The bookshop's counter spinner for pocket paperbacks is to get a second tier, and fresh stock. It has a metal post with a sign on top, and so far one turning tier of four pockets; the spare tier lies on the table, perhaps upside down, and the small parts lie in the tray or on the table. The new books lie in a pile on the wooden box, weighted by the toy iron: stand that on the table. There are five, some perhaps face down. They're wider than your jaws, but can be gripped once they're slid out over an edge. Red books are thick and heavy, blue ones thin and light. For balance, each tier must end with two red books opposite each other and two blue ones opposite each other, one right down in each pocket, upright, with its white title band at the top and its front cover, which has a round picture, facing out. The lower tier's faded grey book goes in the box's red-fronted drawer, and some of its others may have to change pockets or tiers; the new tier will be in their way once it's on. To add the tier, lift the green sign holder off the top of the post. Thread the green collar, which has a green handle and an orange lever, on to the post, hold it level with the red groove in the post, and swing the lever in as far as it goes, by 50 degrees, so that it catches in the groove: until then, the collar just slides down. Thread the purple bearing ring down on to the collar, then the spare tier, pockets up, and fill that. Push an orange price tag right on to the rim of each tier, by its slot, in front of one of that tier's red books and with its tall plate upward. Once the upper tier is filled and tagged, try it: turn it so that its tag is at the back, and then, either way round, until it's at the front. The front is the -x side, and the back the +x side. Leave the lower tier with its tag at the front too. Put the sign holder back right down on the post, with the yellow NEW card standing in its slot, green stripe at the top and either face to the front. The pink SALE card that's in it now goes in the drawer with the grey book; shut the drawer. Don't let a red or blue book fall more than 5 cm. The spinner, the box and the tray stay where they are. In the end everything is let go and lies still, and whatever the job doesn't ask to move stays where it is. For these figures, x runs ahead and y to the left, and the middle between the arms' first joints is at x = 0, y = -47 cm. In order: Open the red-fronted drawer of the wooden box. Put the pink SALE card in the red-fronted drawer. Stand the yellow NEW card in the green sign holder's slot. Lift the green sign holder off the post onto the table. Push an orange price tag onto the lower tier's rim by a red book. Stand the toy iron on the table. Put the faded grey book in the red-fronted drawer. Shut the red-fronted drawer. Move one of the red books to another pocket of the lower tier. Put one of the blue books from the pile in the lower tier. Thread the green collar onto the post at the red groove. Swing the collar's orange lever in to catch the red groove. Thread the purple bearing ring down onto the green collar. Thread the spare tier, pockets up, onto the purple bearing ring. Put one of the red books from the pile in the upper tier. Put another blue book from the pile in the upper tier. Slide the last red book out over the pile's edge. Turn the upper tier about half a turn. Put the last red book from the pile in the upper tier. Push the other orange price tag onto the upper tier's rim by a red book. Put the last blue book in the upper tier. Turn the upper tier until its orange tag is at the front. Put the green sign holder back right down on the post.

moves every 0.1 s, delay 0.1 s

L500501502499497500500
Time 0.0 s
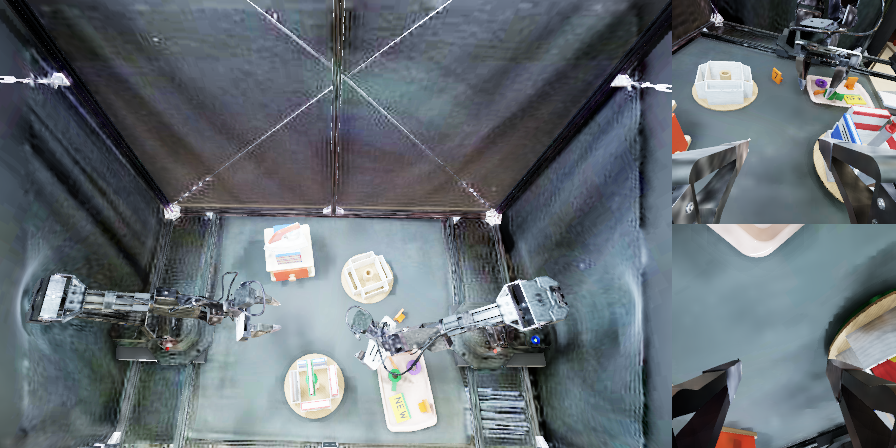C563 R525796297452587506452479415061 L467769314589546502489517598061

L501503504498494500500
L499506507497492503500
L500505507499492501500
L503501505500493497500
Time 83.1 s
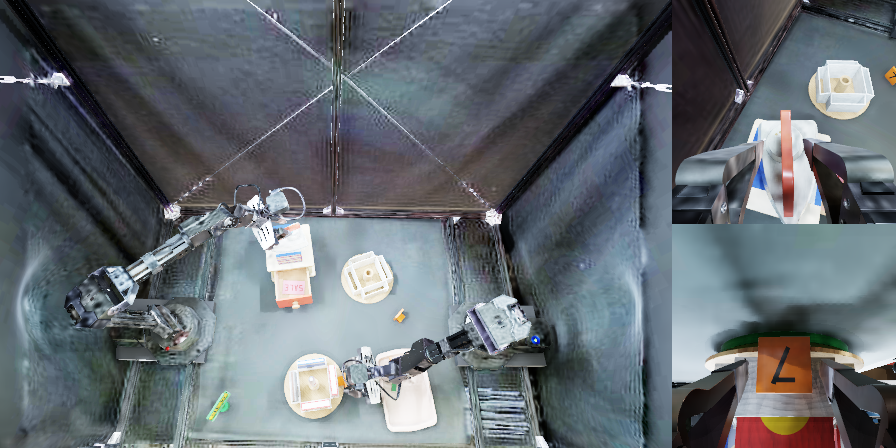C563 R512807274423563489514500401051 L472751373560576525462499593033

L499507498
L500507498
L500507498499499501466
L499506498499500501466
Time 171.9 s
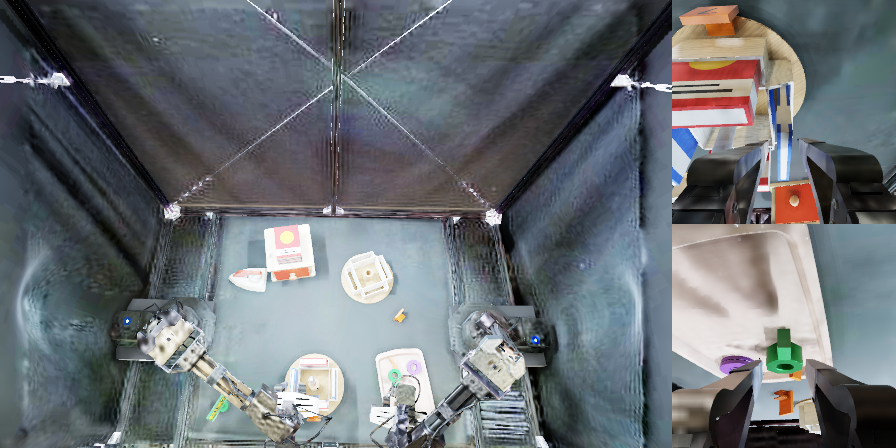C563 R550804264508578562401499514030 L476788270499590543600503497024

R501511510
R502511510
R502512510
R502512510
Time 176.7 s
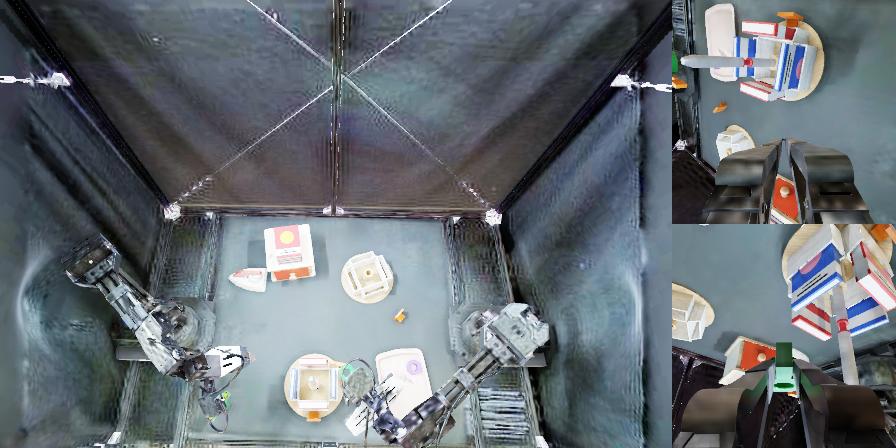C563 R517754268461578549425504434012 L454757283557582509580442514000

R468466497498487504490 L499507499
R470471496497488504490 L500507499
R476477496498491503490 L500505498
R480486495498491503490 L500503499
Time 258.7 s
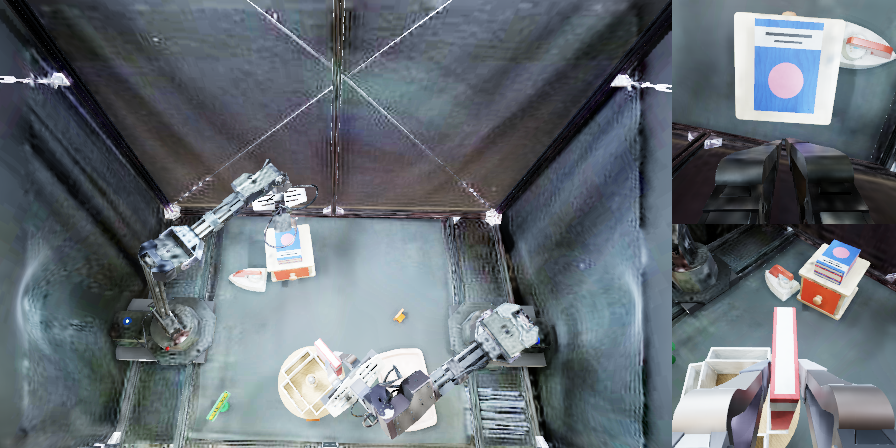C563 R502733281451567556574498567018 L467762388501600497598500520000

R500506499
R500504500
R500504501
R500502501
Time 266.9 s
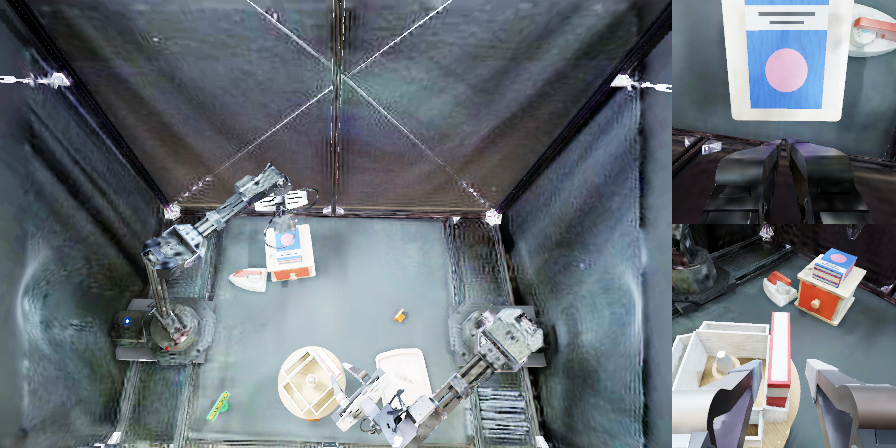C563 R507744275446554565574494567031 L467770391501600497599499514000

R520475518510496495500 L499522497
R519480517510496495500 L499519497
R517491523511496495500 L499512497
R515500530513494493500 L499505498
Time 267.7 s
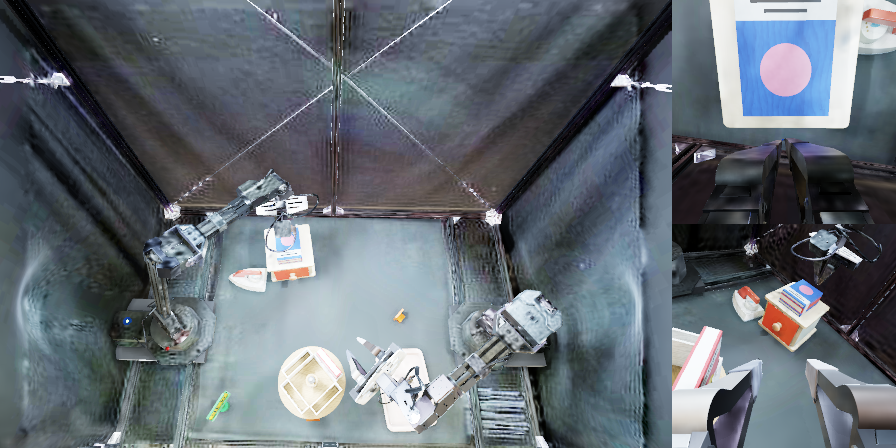C563 R516739291447545572565467569031 L467776391501600498599500514000

R501513529512496493500 L500502498
R500516531514495492500 L500501498
R499514527511495493500
R497515528512496493500
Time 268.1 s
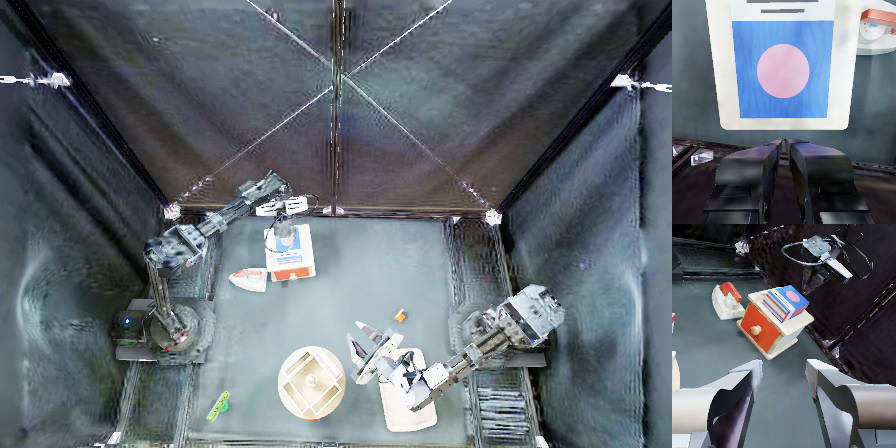C563 R516745301446539575558452566031 L466777390500600497599500513000

R495517530514495492500
R495516525512495493500
R493519526513496492500
R491523527515495491500
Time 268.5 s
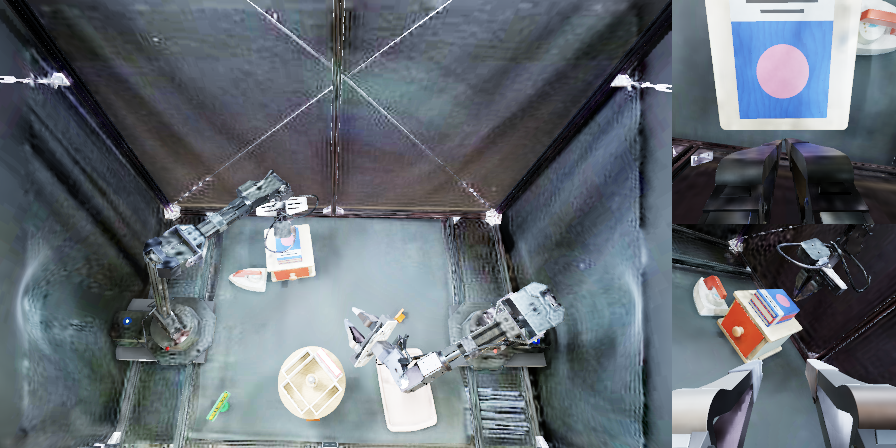C563 R514750311445532577551439561031 L466777390500600497599500513000

R492521524513496491500
R490521525513495491500
R487523526514494490500
R489520523513496492500
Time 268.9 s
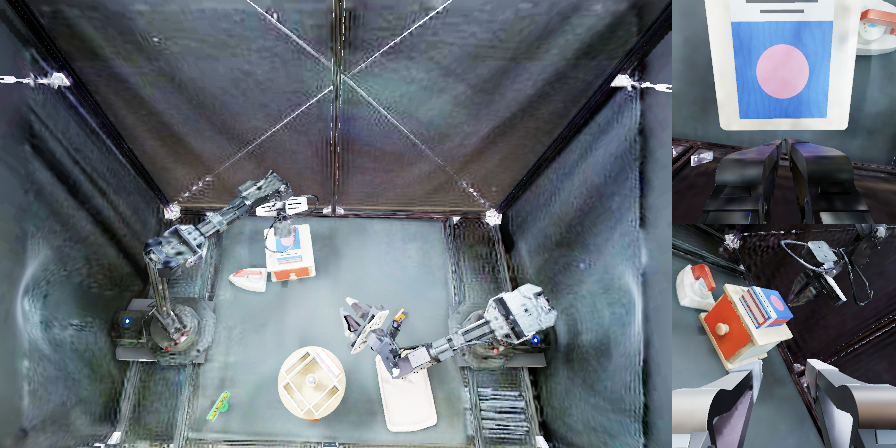C563 R511756320443525579542427554031 L466777390500600497599500513000

R487520524513496491500
R484522524515495490500
R487520522513496491500
R485520523513495491500
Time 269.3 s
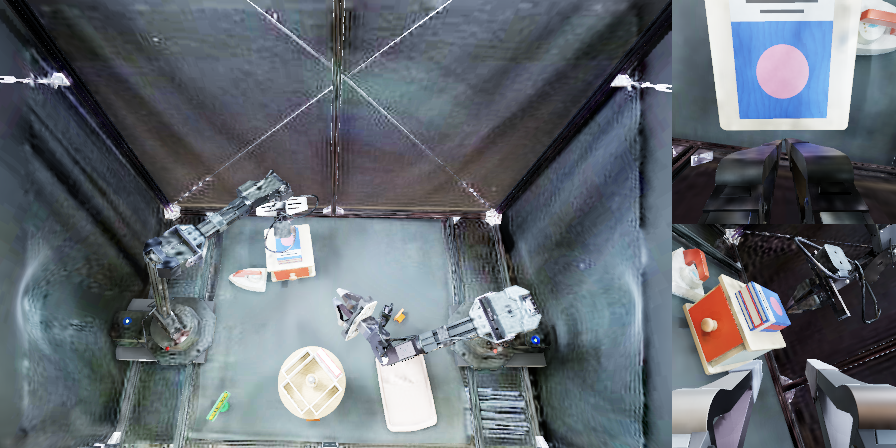C563 R505763328442519579532416544031 L466777390500600497599500513000

R481521523515494490500
R484518520513496492500
R481516520513496492500
R474515520514495492500
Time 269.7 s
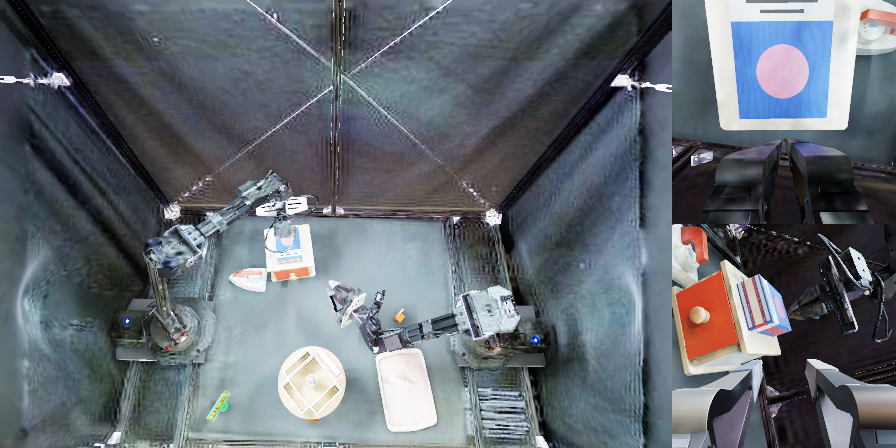C563 R500770336439513578522408532031 L466777390500600497599500513000

R477512517512496493500
R476509518513496493500
R474507515513495493500
R474507515512496493500
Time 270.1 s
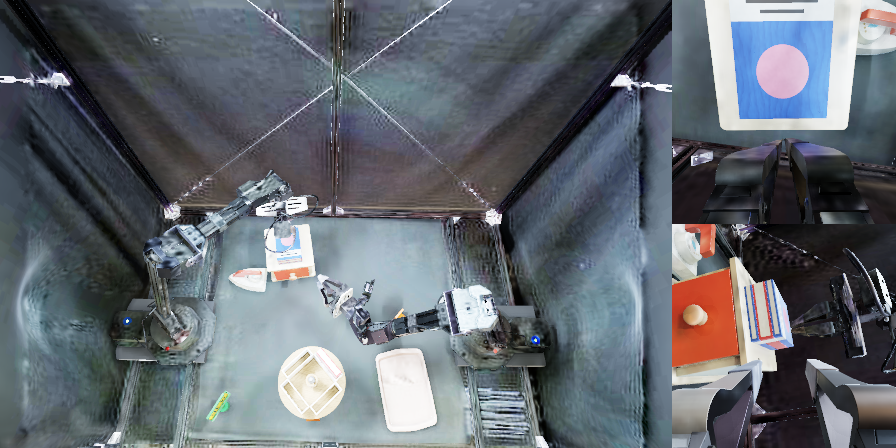C563 R492775343436507576511402519031 L466777390500600497599500513000

R483503510508498496500
R484499507507498497500
R484499505507497497500
R484498506506498497500
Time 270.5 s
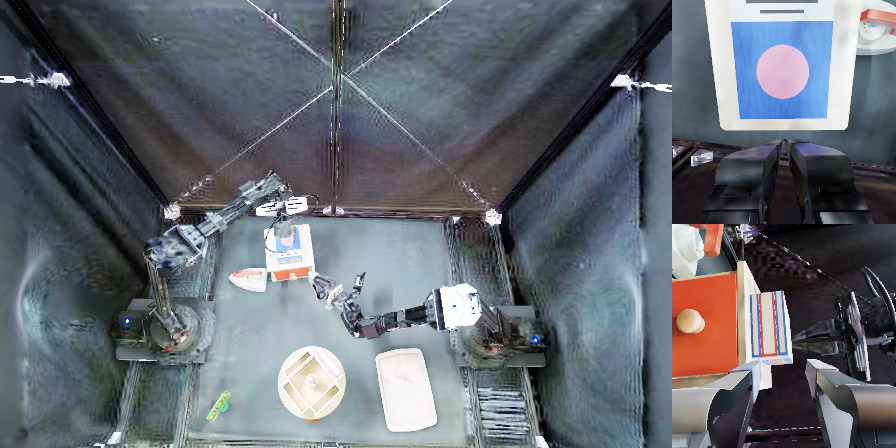C563 R486777346433504574505401510031 L466777390500600497599500513000

R487497506506499498500
R489497504505499498500
R490497504505499498500
R490497504504499499500
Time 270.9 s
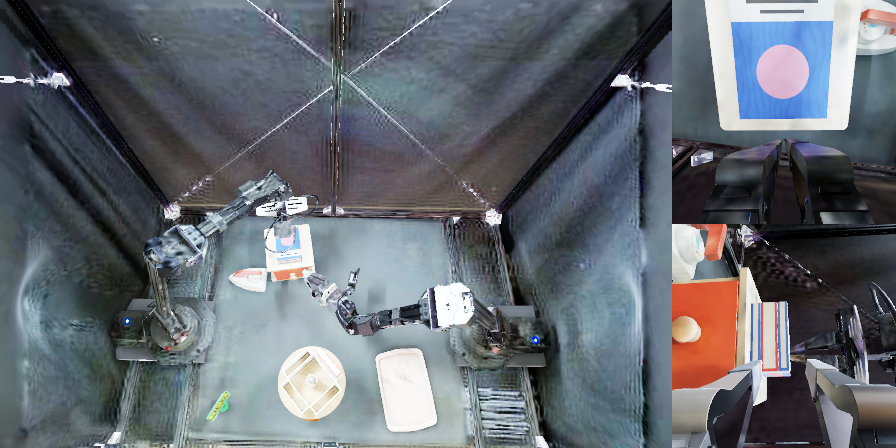C563 R481778348432502573501400505031 L466777390500600497599500513000

R491497504504499499500
R492496504504499499500
R494495503503500499500
R497495502
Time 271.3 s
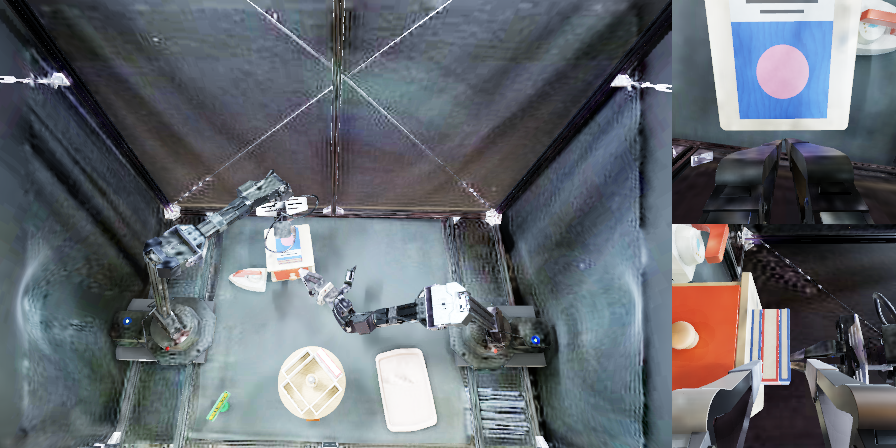C563 R479778349431501572500400501031 L466777390500600497599500513000

R498495501
R498495501
R499496501
R499495501
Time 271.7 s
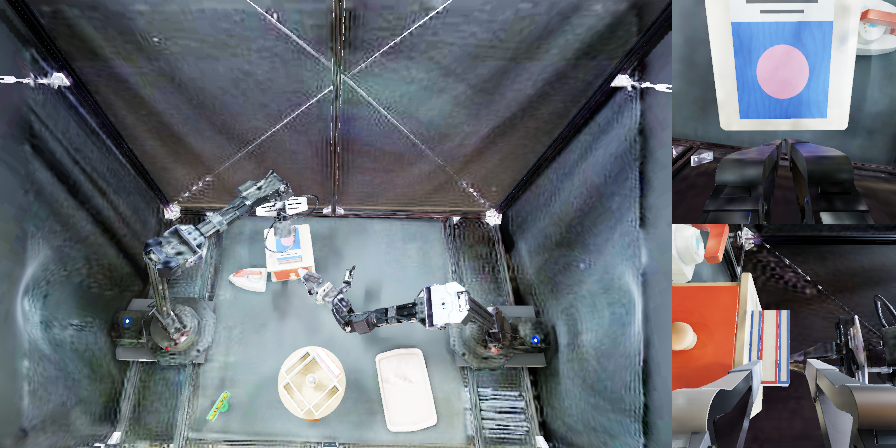C563 R479778349431501572499400501031 L466777390500600497599500513000

R499496500
R500497500
hold
hold
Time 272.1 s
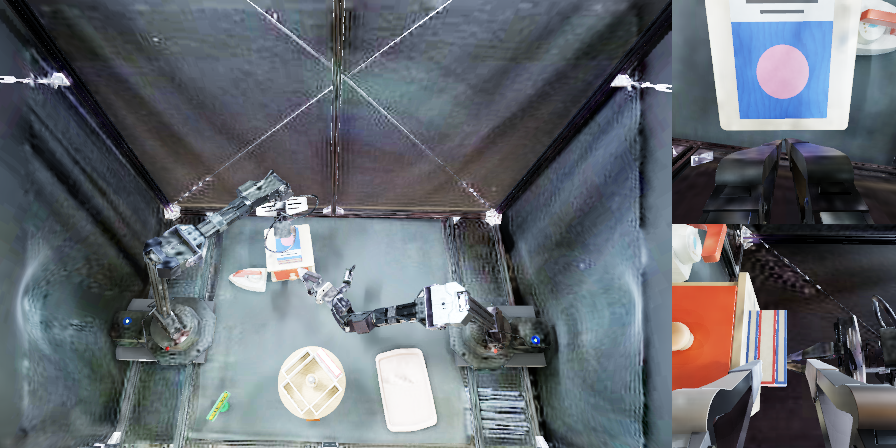C563 R478777349431501573499400500031 L466777390500600497599500513000

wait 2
L501502496
L501504493
L502504489
L501503486
L501502485
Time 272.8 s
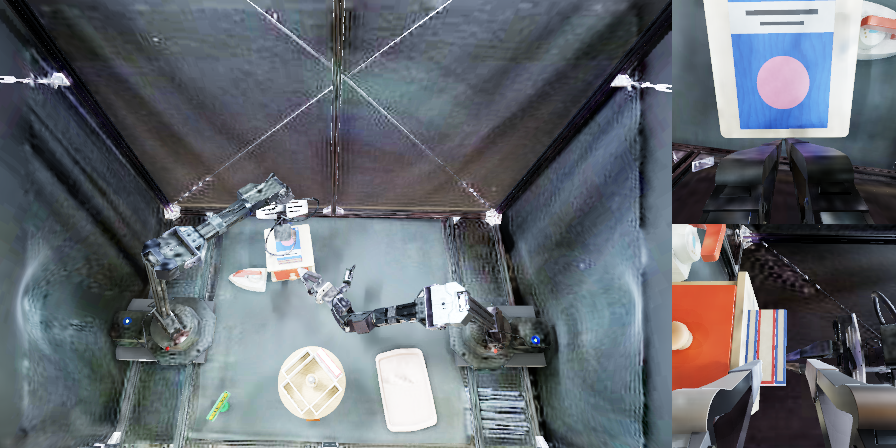C563 R478777349431501573499400500031 L467778388500600497599500513000

L502501485
L502501484
L502502483
L502502485
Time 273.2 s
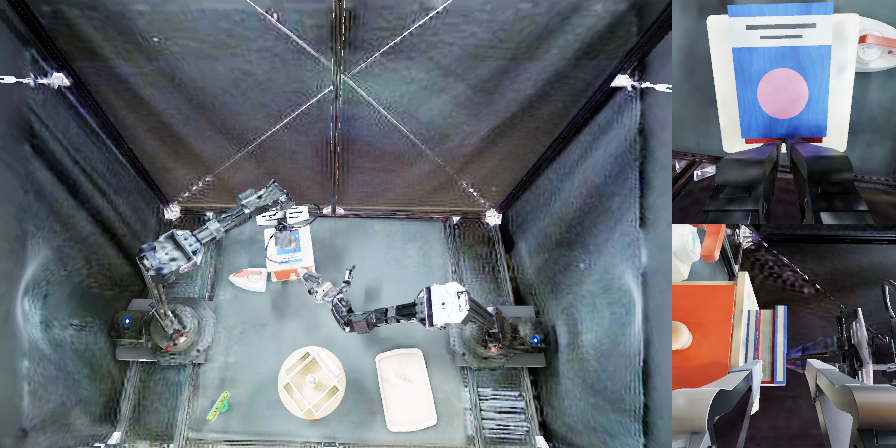C563 R478777349431501573499400500031 L468777382500600497599500513000

L502502486
L501501493
L501499498
L499493508
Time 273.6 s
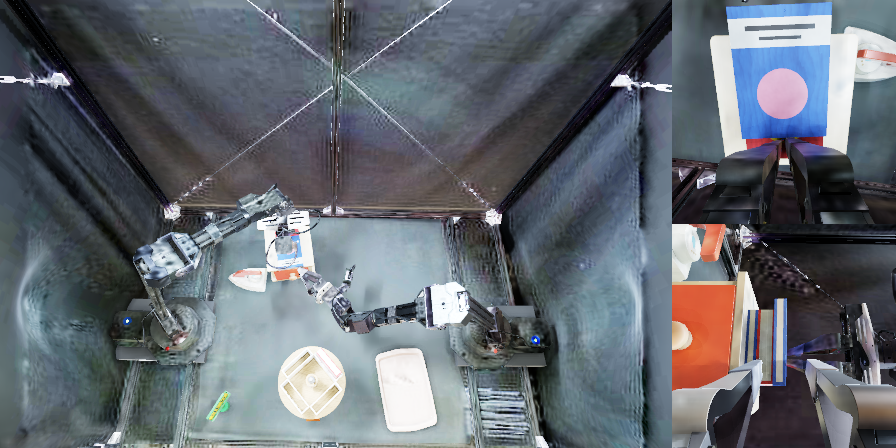C563 R478777349431500573499400500031 L468777379500600498599500512000

L498486516
L497472524
L495464530
L496475522
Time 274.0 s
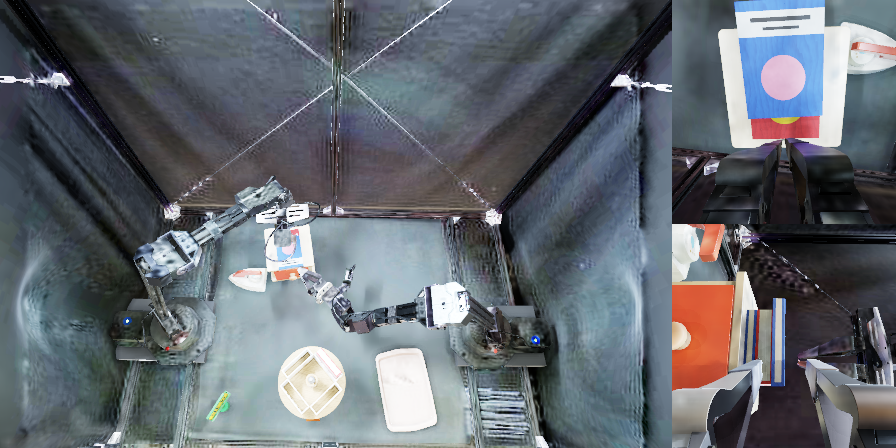C563 R478777349431500573499400500031 L468770383500600498599500512000

L497491512
L500501505
L501504504
L501504504
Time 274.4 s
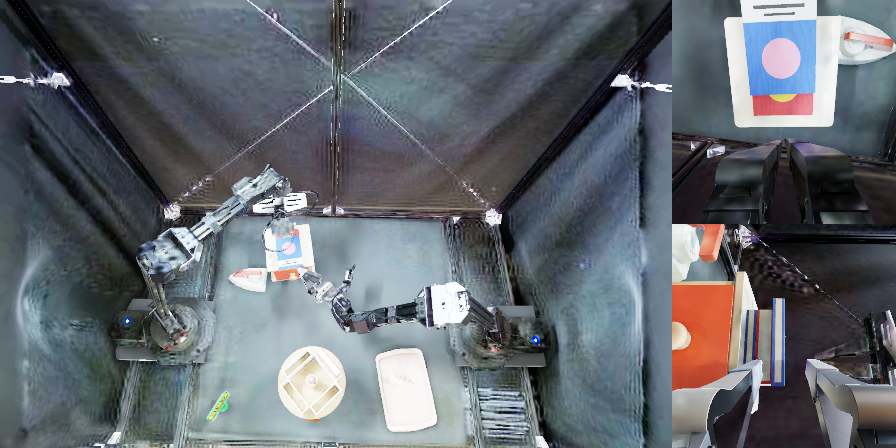C563 R478777349431500573499400500031 L467764386500600498599500512000

L501504504
L500503503
L500502502
L500501502
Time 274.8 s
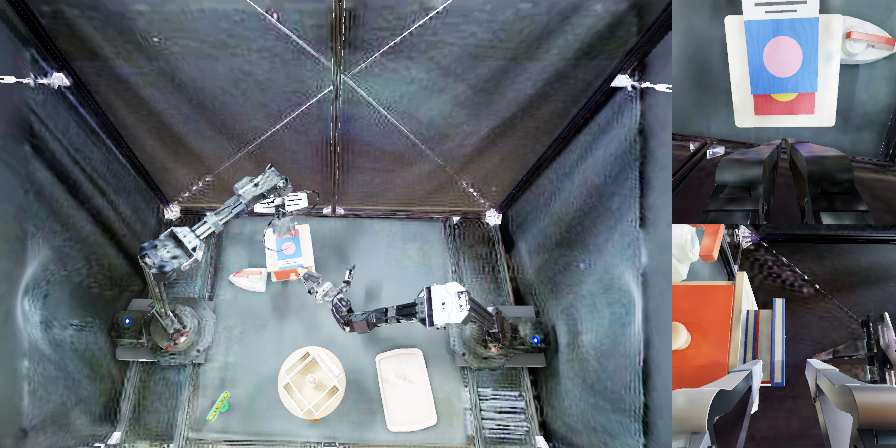C563 R478777349431500573499400500031 L467765387500600497599500513000

hold
hold
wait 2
R495500506500498500500
R492500511500497500500
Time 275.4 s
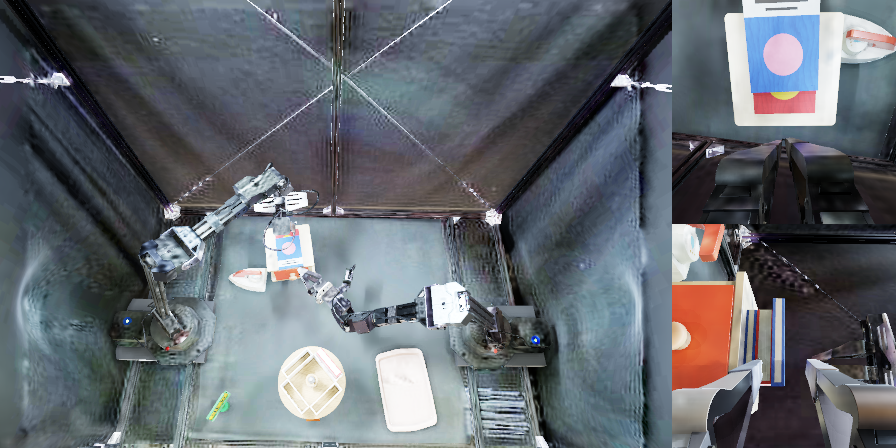C563 R478777349431500572499400500031 L467765387500600497599500513000

R492501512
R494502514
R493504510
R492506509
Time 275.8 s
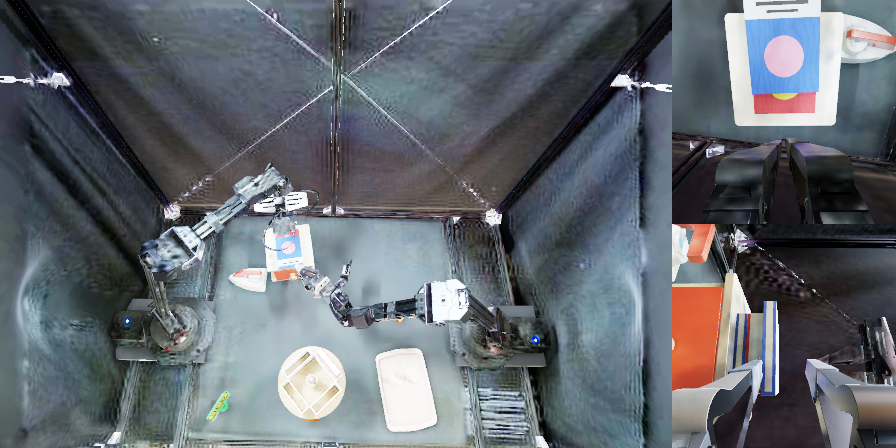C563 R476775352429499571500400499031 L467765387500600497599500513000

R493508510
R496507509
R496508508
R495507509
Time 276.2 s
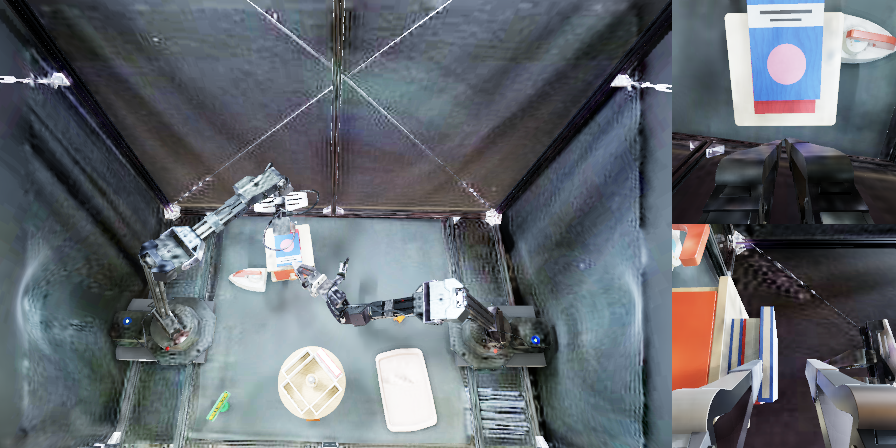C563 R474775354429499570501400500031 L467765387500600497599500513000

R496508509
R498508507
R499509505
R499508504
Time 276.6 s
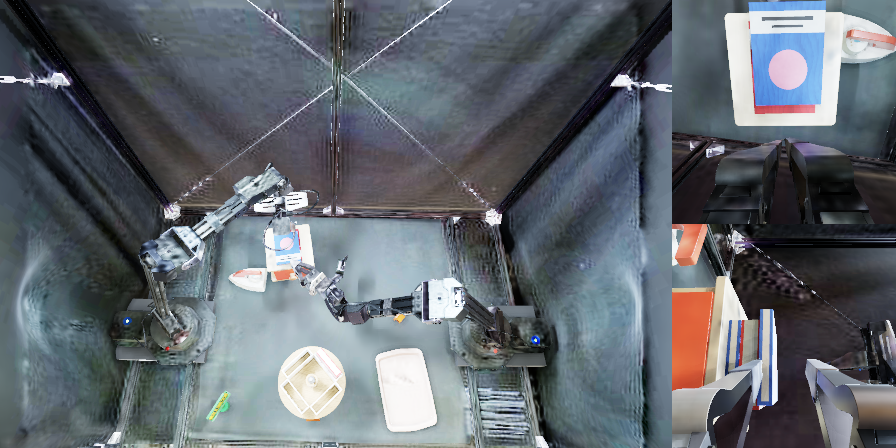C563 R473775355429499570501400500031 L467765387500600497599500513000

R499508504
R499508504
R500506504
R500503503
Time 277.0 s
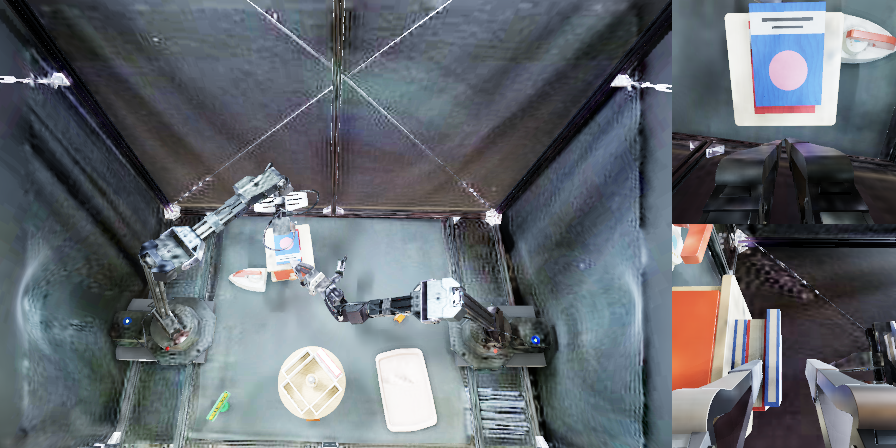C563 R472776356429500571500400500031 L467765387500600497599500513000

hold
hold
hold
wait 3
R500500499500499500468
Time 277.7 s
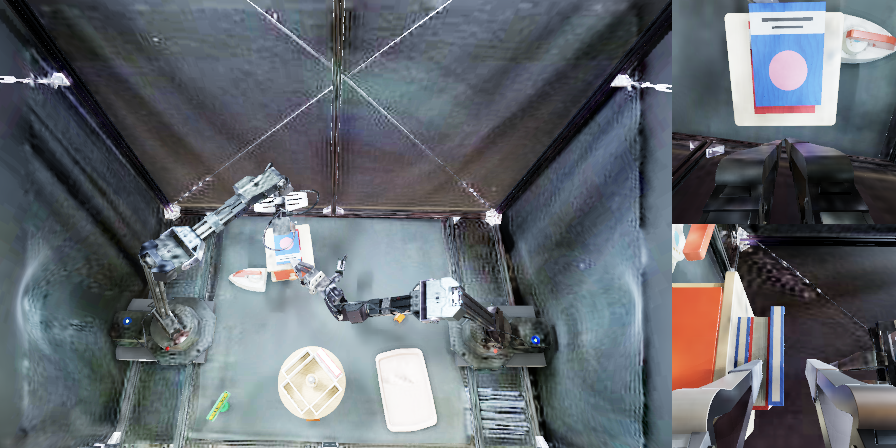C563 R472777356429500571499400500031 L467765387500600497599500513000

R500500499501500500468
R501500500500500500482
R501500500500500501490
R501499500500500501490
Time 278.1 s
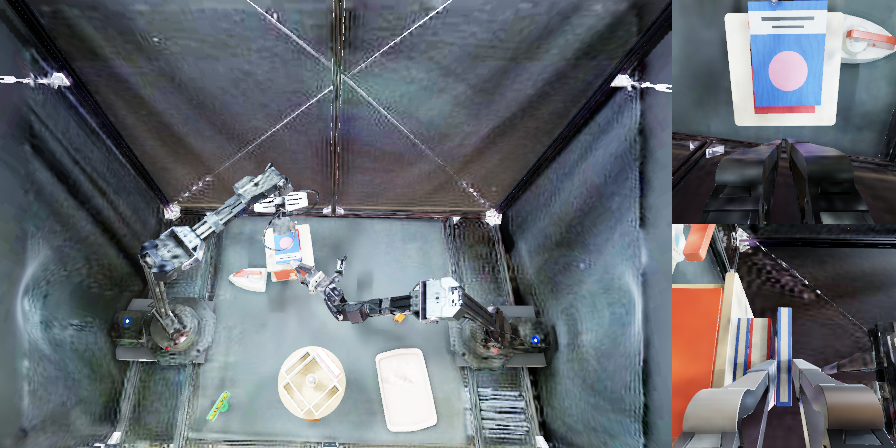C563 R472777356429500571499400499011 L467765387500600497599500513000

R501500500500500500490
hold
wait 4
R501501500500500500522 L499509500
R501501500500500500522 L498515501500501499500
